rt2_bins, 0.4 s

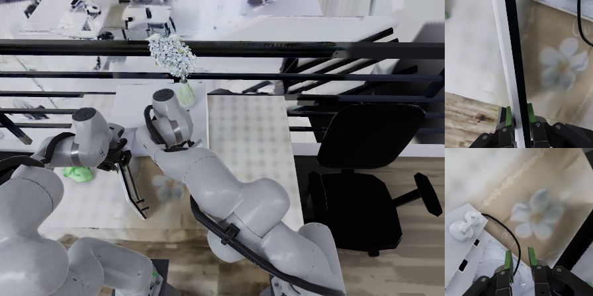R 468 178 243, 2 2 -100, -84 55 0, 26. L 376 397 247, -1 0 -100, 44 -90 -1, 22. Camera -140 -28 1201, 55 1 -84, 2 -100 0

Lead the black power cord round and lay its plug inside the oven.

0 131 81 154 118 133 138 179 128 128 128 128 128 128 254
